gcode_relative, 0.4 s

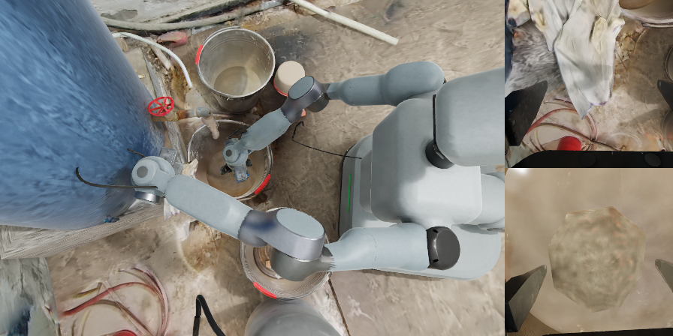R 524 -80 51, 5 -2 -100, 91 42 4, 101. L 670 124 506, 6 -1 -100, -99 10 -6, 97. Camera 408 255 1516, 3 -24 -97, -99 -11 0

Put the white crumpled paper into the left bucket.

T1 G91 G1 X0.0 Y0.5 Z0.1 A0.0 B0.0 C0.0 S101.1
T2 G91 G1 X1.1 Y-1.6 Z-0.6 A0.0 B0.0 C0.0 S98.3
